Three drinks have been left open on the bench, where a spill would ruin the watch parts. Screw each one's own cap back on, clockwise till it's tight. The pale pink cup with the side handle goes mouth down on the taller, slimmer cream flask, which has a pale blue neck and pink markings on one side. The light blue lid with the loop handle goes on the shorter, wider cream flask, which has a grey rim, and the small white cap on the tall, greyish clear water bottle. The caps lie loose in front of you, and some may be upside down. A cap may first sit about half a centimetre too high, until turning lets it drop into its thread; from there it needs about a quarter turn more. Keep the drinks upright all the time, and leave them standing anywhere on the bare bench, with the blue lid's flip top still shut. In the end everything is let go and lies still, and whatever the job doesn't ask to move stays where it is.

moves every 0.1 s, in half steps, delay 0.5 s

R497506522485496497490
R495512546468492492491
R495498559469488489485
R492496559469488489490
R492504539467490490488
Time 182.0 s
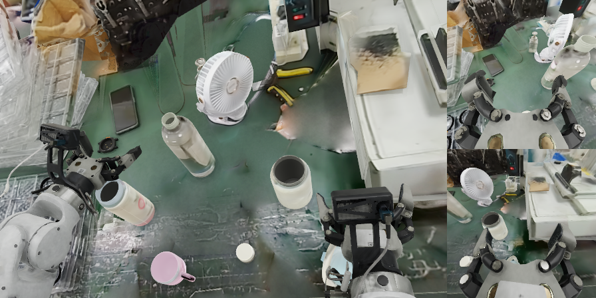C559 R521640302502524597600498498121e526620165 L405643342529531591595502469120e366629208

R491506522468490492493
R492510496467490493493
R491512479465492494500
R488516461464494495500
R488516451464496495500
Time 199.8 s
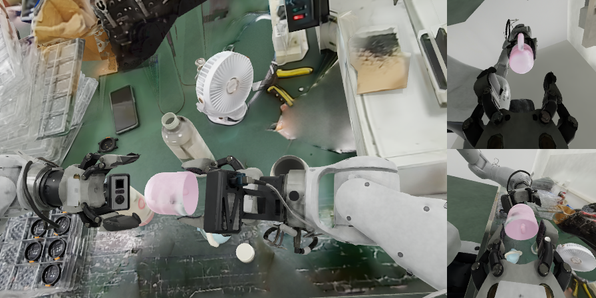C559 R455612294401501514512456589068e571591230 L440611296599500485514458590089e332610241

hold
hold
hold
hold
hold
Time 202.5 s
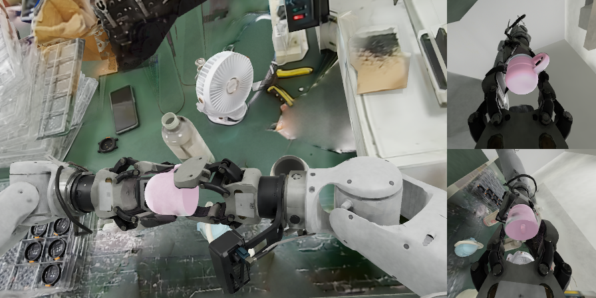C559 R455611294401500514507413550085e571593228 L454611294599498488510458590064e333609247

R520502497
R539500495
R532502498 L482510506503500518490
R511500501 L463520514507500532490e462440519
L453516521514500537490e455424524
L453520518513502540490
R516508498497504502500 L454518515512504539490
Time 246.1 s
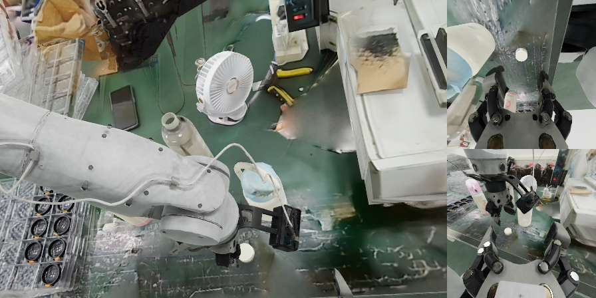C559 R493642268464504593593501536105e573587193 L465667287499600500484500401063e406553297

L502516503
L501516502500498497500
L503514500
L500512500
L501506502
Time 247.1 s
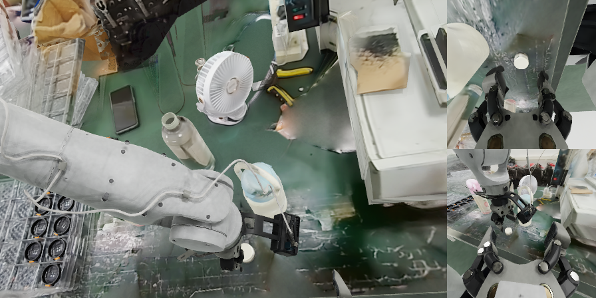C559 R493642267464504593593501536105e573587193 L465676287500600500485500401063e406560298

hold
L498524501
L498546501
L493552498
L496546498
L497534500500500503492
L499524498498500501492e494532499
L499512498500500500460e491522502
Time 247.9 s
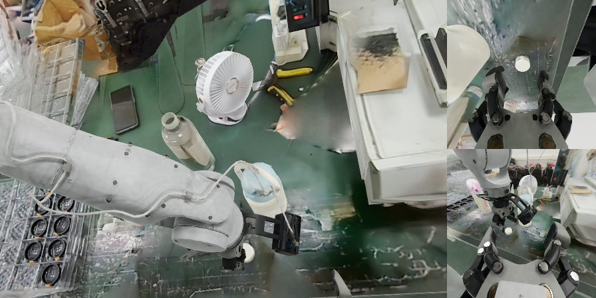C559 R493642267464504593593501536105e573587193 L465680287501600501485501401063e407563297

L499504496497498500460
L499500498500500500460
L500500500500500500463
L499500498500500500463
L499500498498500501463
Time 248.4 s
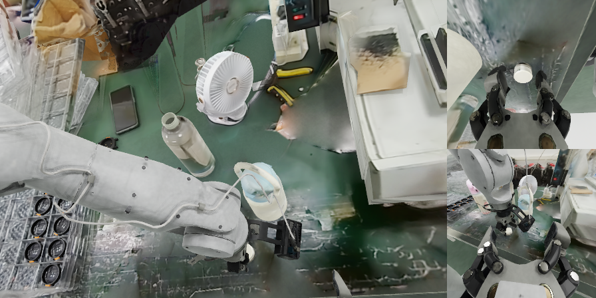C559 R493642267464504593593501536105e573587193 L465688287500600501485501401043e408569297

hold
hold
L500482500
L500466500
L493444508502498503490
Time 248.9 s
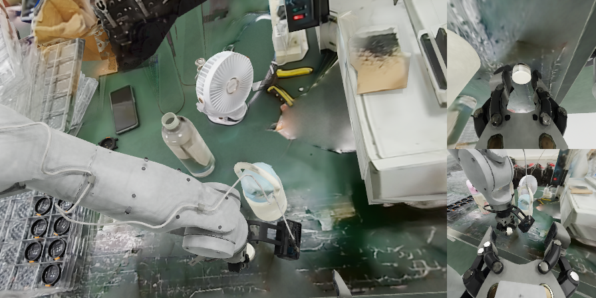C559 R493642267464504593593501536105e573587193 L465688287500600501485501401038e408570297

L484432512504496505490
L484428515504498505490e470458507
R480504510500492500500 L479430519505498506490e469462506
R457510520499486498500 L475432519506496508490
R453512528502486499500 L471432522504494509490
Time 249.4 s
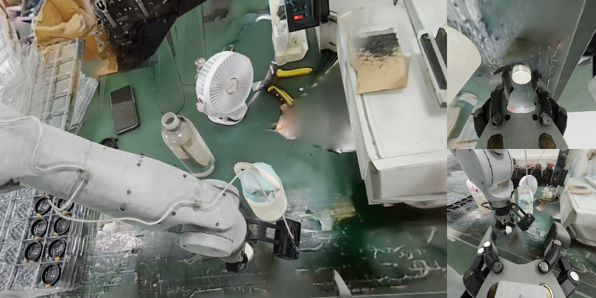C559 R493642267464504593593501536105e573587192 L463682287498600500486500401038e406566298

R470506520502490499500 L482452516505496506490
R464510525500488500500 L484454522
R446514531500484500500 L479446526502500503490
R441512538502484499500 L478436537504498505490
R461508528500488500500 L487454525e474480499
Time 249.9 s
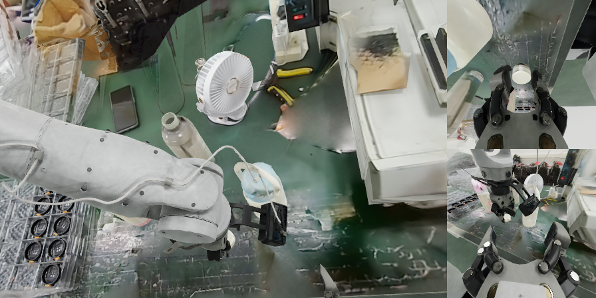C559 R486644270456505590590501544105e571591192 L457665291491600503490502401038e400556299

R462506532501494502500 L489456531e467484500
R449512539502494499500e462560494 L486450538498502497490
R443510544500494500500 L486442548
R466506534 L491458537
R464504535 L495460539499500496490
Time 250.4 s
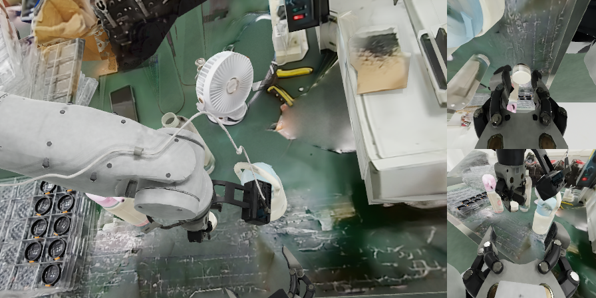C559 R474646276446505584584501555105e566601191 L452653297488599506491505401038e394547298

R452510542500504500500 L492454549497502492490
R445506550 L492448562498502491490
R461504535 L496462544e486474491
R462504536502506499500 L494464545501500494490e488476491
R454508545502508499500 L489462554501502494490
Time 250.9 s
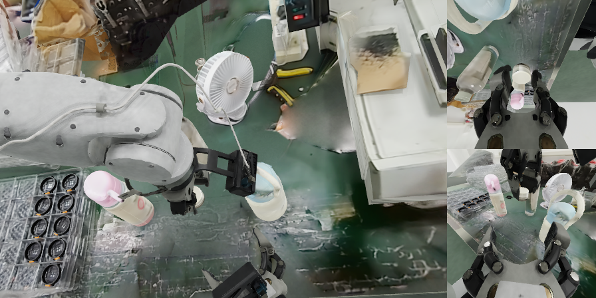C559 R462649285443506582582501557105e558614192 L449642305490599504489502401038e386543298

R446506551501508502500 L485456567500500493490
R465506537500506500500 L491468547
R469506542500510500500 L488476550499500496490
R467512556499514498500 L481480557
R460510563498514501500 L476480571499500496490
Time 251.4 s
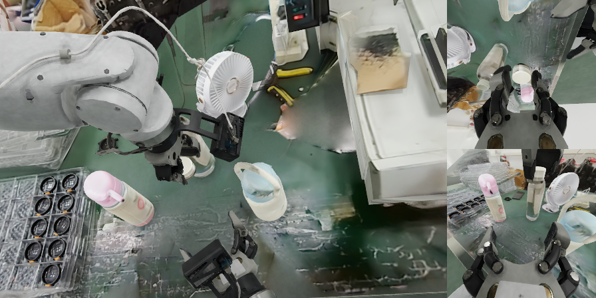C559 R450650295447505585585500553105e546626196 L447632318496600502487502401038e381539296

R474508545500510500500e445522517 L485488549
R489510549500512500500e448518515 L483498543e504498499
R499518561499518498500 L478504544e508502501
R501516564500520500500 L475502547
R500512553500516500500 L484502538
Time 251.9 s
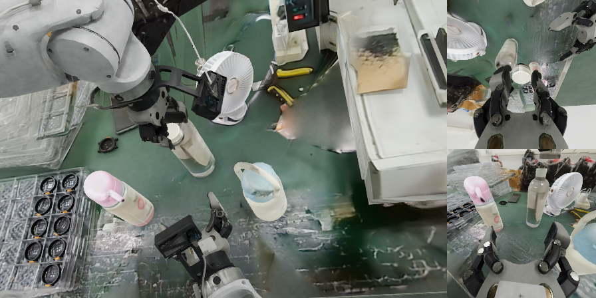C559 R441652308456505590590501544105e531635203 L443626332499600501484501401038e378539296

R504510545500514500500 L492504519500480500490
R506508538500512500500 L496502505500466500490
R506508531499510498500 L497502502498468501490
R507508525499508498500 L498498501501476502490
R506506521500506500500 L498498504501480502490
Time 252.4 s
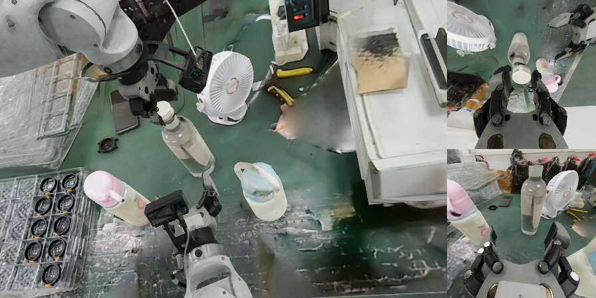C559 R439655321468505595595501532105e518639208 L439625342500600501485501401038e379540296

R506504518500506500500 L497498500500482500490
R505504516500506500500 L498498501500482500490e509484496
R503504518500506500500 L498498501500484500490e511482494
R506506518 L496498505502484503490
R504504512 L498498504501490502490
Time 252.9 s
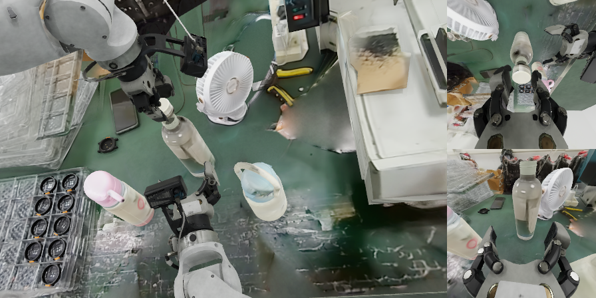C559 R440657328476505597597501524105e511640212 L439626343500600500511500401038e380540296

R503502508 L498498501500450500490
R500502503 L498498501500406500490
L497498502501396502490
L497498502501396502490
L498498501500396500490
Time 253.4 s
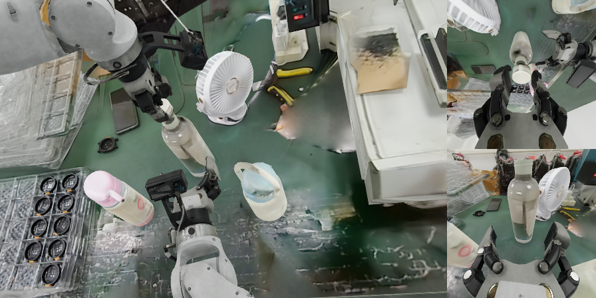C559 R441657331480505598598501520105e509640214 L439626343500600500525500403038e381538296

L500498500500396500490
L500500500500396500490
L502500499499398498490e531458484
L502500496499442498490e535448480
L487494510504468505490e529456483
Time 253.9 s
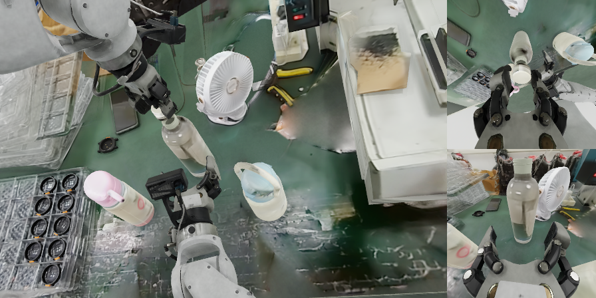C559 R440658331480505598598501520105e509640214 L439626343500600501593500464038e381537296

L483494513505490506490
L494498505
hold
hold
hold
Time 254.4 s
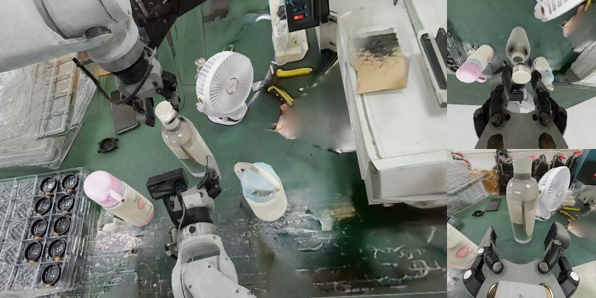C559 R440658331480505598598501520105e508640215 L439626342501600500596499528038e383535295

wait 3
R496502528
R493504556
R491500567
R489500564 Le521478489
R492500549502502499490 Le529472485
R496500534502502499490 L494498505
R497502515500500500460
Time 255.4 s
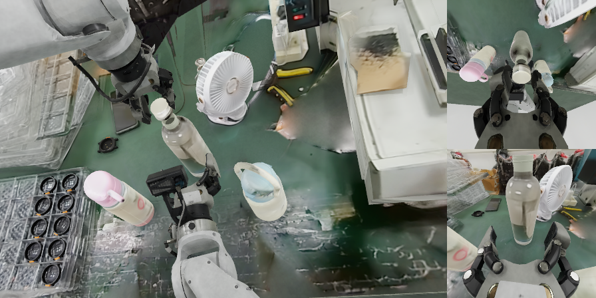C559 R439658336479506598598501521105e507640218 L438626343499600500596500528038e385533294

R501500504500500500460
R501500502500500500460
R500500500499500498460
R502500499499500498460
R502500499500500500460
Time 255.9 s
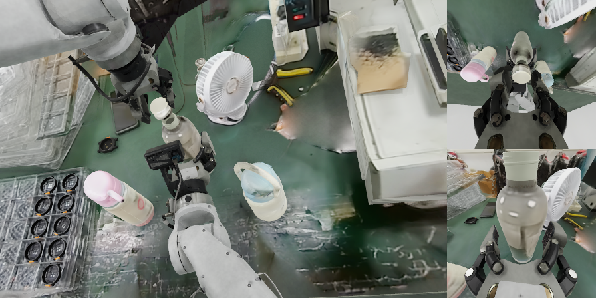C559 R438659347480505598598500520084e501638226 L438626343499600501596501528038e387530293

R502500499500500500460
L500514500
L498528501
L498532497e523498497
L499528496e530492493
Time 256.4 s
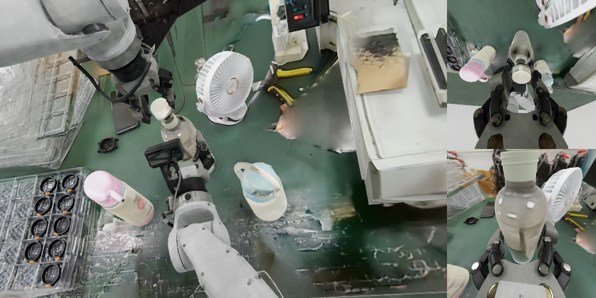C559 R438659347480505598598500520069e501638227 L438626343499600500596500528038e388530292

L492520503
L496520501
L500516497
L502514499e525492493
L502514499e530492493
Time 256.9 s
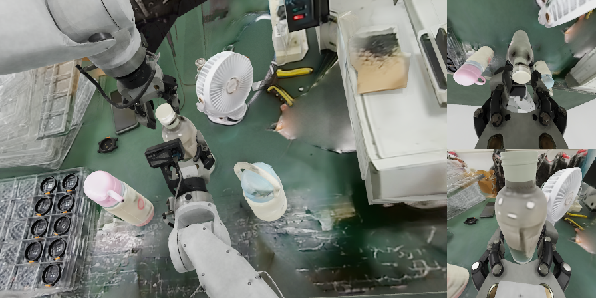C559 R438659347480505598598500520068e501638227 L439631343500600500596500528038e390531293

L500510500
L500506500
L500506500
L502508499e520494493
L502510499e524494492
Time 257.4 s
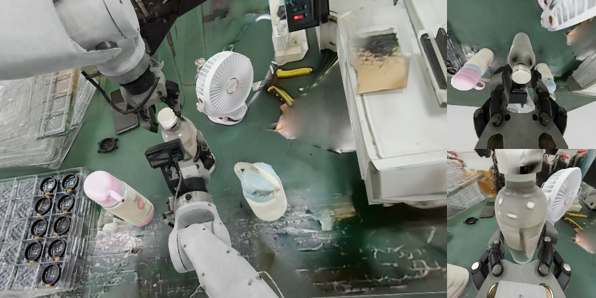C559 R438659347480505598598500520068e501638227 L438635343499600501596500528038e394530292

L499508498500530500490
L499508498500560500490
L499508498500570500490
L499508498498570501490
L499504498498568501490e492508506
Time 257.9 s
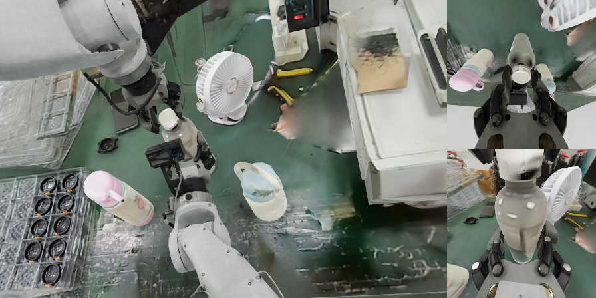C559 R438659347480506598598501520068e501638227 L438635343500600500596500529038e397529291

L500502500500568500490e486508508
L503500500500538497490
L503500500500508500490
hold
hold
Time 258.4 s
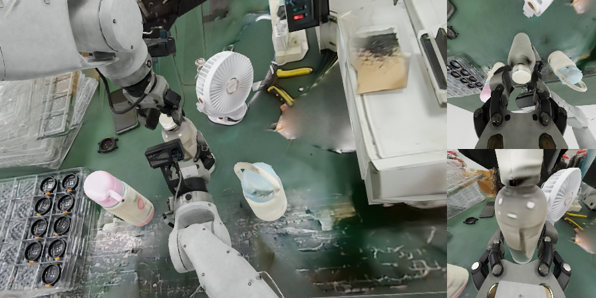C559 R438659347480505598598500520068e501638227 L438637343499600500595501467038e399529290

hold
hold
L503500500500538500504
L503498500500578500500
L503498500499588498500
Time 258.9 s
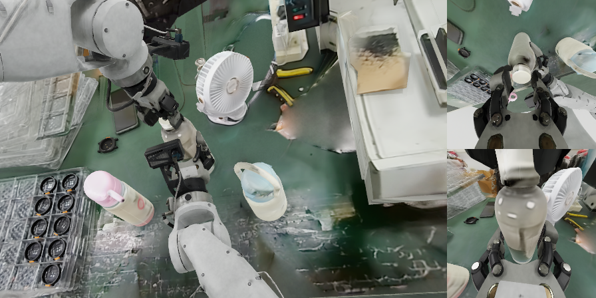C559 R438659347480505598598500520068e501638227 L438636343499600500588501452038e398530291

L500498500499588498500e480506507
L500498500500588500500e476508508
L503500500499586498500
L503500500499588498500
L503498500499588498500
L503498498499580498500e459522516
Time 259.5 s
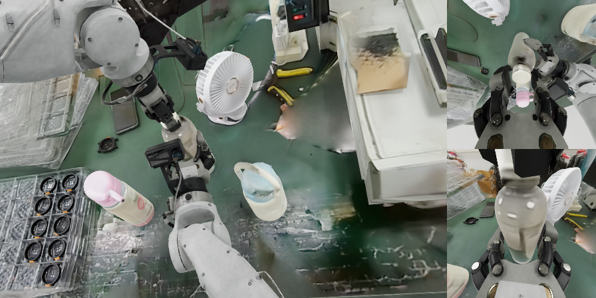C559 R438658347480505598598500520068e501638227 L438636343499600501542501409038e398530291

L502500499500570500500e452532519
L503500498499560498500
L505502496499554498500
L499500498498530501500
L496500501501508502500
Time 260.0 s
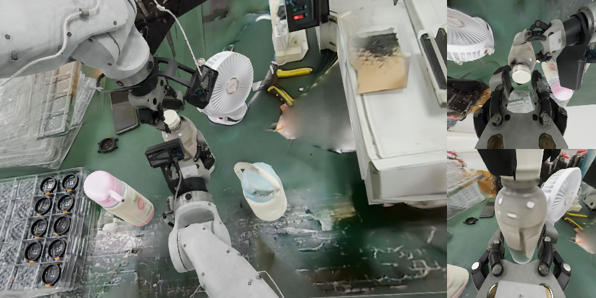C559 R438659347480506598598500520068e501638227 L438636344499600501456501410038e394532293

hold
hold
hold
hold
hold
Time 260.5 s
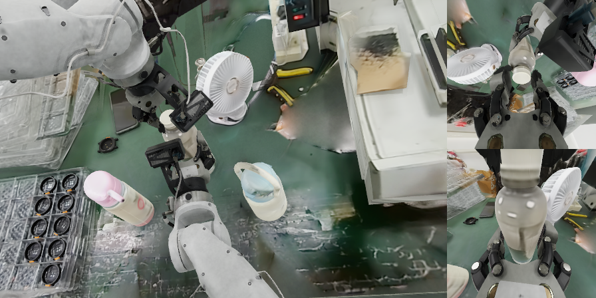C559 R438659347480505598598500520068e501638227 L439636343501600500431500427037e393532293

R500500500500500500534 L498500501500500500526
R500500500500500500534 L498498501500500500526
R506498475500502500528 L499484498498500501517e520480487
R513494455500502500510 L499472498e525470481
R511498449 L499466506
R508498471 L499480506
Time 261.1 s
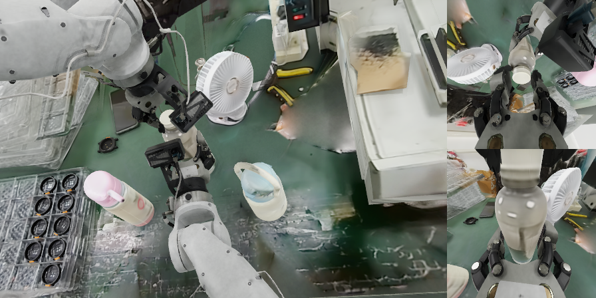C559 R438659347480505598598500520072e502639226 L439636343500600501431501428044e393531293

R507498477 L503486500
R510498477 L502484499e527480482
R509500476 L502482499e531476478
R508500481 L498484504
R508498484 L498490501
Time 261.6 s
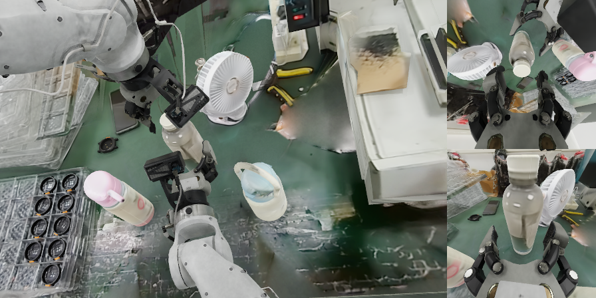C559 R439658339480505598598500520100e505640220 L438632343500600500431500428061e397528290

R507500487 L502490499
R507500487 L502490499e527486482
R507500487 L502490499e534484479
R506500488 L497490502
R505500494 L498492501
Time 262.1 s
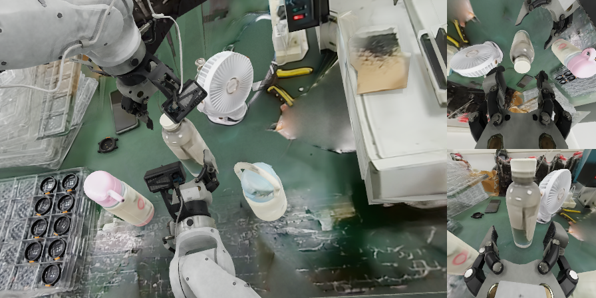C559 R440657333480505598598500520100e508640216 L438629343500600500431500428061e401524287

R504502499 L502496499
R506502501
R504500502
R504500502
R504500502
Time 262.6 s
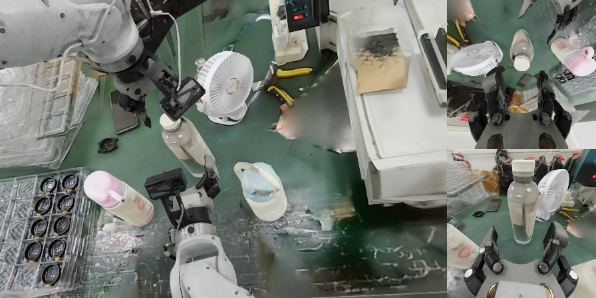C559 R440656330480505598598500520100e509640214 L438627344500600501431500428061e404523285

R504500502
hold
hold
hold
hold
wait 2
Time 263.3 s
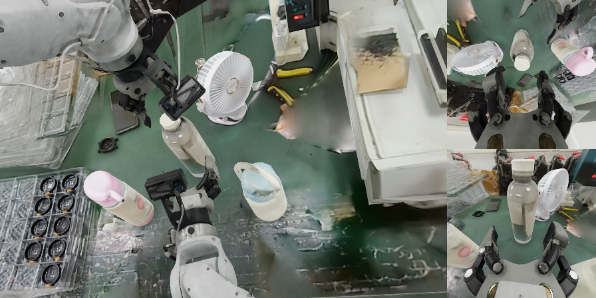C559 R441656330480505598598500520100e509640214 L438627343500600500431500428061e404523285

hold
hold
hold
hold
hold
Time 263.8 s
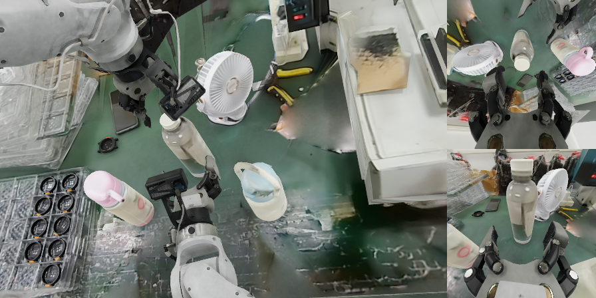C559 R441656331480505598598500520100e509640214 L438627343500600500431500428061e404523285

done
